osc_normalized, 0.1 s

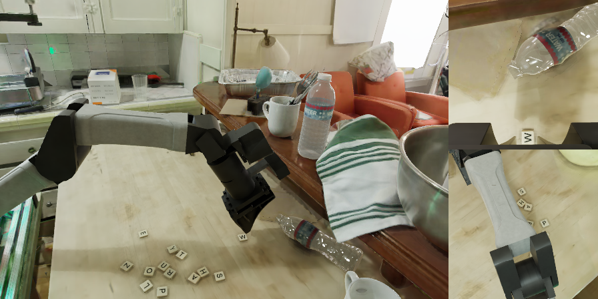R 547 -184 40, 51 -11 -85, -20 -98 1, 28. Camera 282 -590 482, 40 79 -46, 90 -44 4

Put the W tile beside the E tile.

[-0.001, -0.001, -0.028, 0.004, 0.008, 0.000, 0.24]
